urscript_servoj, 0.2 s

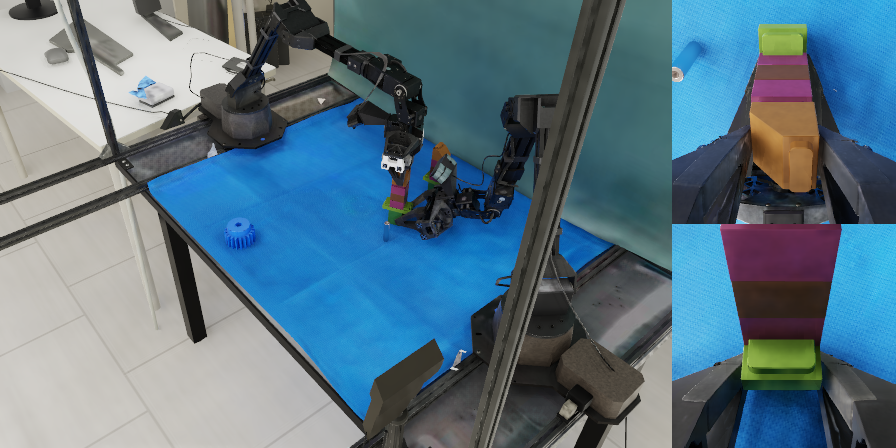R joints -36 27 43 -73 -59 21, 76 -59 18, -44 80 -42, 88 48 -1, 31. L joints 8 35 -28 -1 83 160, 73 -51 124, -1 -1 -100, 88 48 -2, 31. Camera -711 -804 891, 48 60 -64, 78 -63 0
servoj([-0.6213, 0.4761, 0.7583, -1.2815, -1.0262, 0.3714]) # right
rq_move(147) # right
servoj([0.1439, 0.6088, -0.4892, -0.0146, 1.4417, 2.7887]) # left
rq_move(149) # left

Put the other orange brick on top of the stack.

rq_move(201) # right
servoj([0.1394, 0.6185, -0.4888, -0.0122, 1.4438, 2.7839]) # left
rq_move(200) # left
